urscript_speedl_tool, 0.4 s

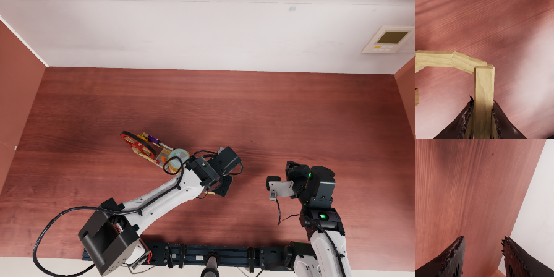R 268 801 220, -6 67 74, -19 -74 65, 37. L 30 829 180, 19 97 14, 88 -11 -47, 14. Camera 934, -1 93 38, 100 1 0

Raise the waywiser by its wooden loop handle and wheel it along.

speedl(in_tool([0.000, 0.000, 0.000, 0.00, 0.00, 0.00]), a=5) # right
rq_move(151) # right
speedl(in_tool([-0.018, -0.133, -0.023, -0.02, -0.01, 0.07]), a=5) # left
rq_move(255) # left
